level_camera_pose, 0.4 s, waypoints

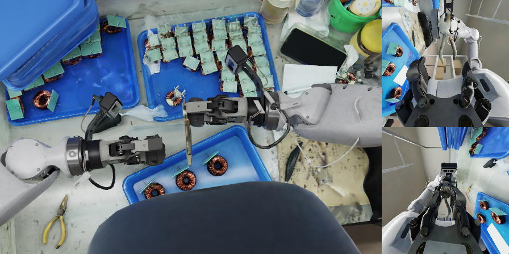R -4 810 184, -100 -1 3, -1 100 0, 23. L -58 807 109, 99 0 12, 0 -100 2, 80. Camera 1034, 0 98 18, 100 0 0
R499703296400499503499600500023 L485702277599500512500400502080

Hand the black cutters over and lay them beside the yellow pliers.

R499703296400499503499600500000 L497700276599500511498401512081
